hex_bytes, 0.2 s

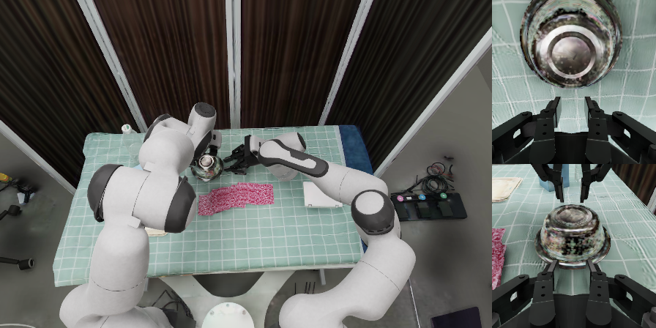R -56 1166 646, -84 55 0, 0 1 100, 34. L -202 1132 645, -26 96 -1, -1 -1 -100, 30. Camera 1189, 1 87 49, 100 -2 0

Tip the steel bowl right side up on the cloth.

8057FB8438008008009A8832800864800800800A62
